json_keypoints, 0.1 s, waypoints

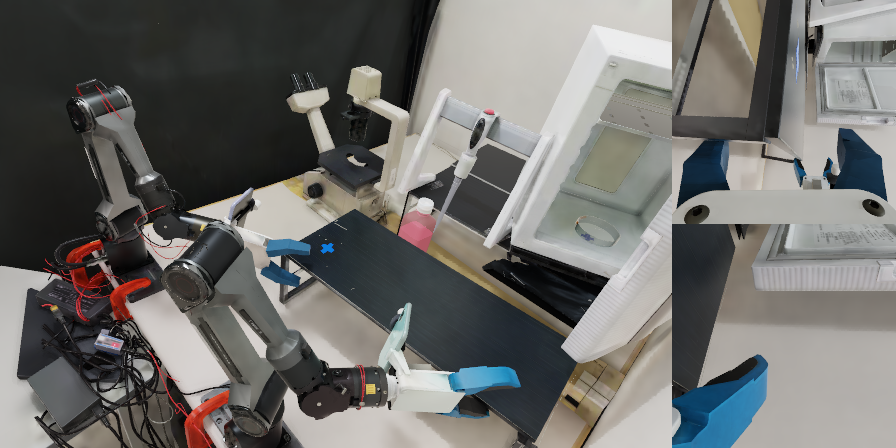R 269 -537 194, 83 -56 -5, 2 -5 100, 84. L 230 -95 155, 69 -71 -15, 9 -12 99, 82. Camera -220 -589 793, 58 54 -61, 73 -67 12
{"right": {"points": [169.7, -469.6, 199.2, 267.9, -534.1, 141.9, 270.2, -539.4, 245.4]}, "left": {"points": [148.0, -9.3, 173.3, 235.2, -100.6, 205.8, 225.7, -88.4, 104.7]}}

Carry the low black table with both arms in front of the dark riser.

{"right": {"points": [157.4, -469.9, 183.3, 244.7, -536.4, 112.3, 257.6, -547.8, 214.5]}, "left": {"points": [131.3, -7.6, 178.7, 212.7, -105.3, 208.7, 201.7, -90.9, 106.8]}}
